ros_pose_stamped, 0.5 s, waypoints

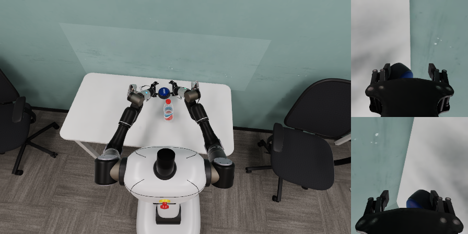R 644 -8 159, 66 50 -56, -57 -15 -81, 67. L 635 94 159, 74 -38 -55, 57 -7 82, 67. Camera -185 -29 1203, 50 -1 -87, 1 -100 2
right_pose: {position: {x: 0.6441, y: -0.0077, z: 0.1592}, orientation: {x: -0.740, y: 0.482, z: -0.160, w: 0.441}}
right_gripper: {position: 0.0666}
left_pose: {position: {x: 0.6349, y: 0.0939, z: 0.1586}, orientation: {x: 0.702, y: 0.530, z: 0.207, w: 0.428}}
left_gripper: {position: 0.0666}

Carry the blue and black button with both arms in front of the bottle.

right_pose: {position: {x: 0.6098, y: 0.0519, z: 0.2407}, orientation: {x: -0.746, y: 0.462, z: -0.146, w: 0.457}}
left_pose: {position: {x: 0.6034, y: 0.1200, z: 0.2399}, orientation: {x: 0.697, y: 0.527, z: 0.205, w: 0.442}}
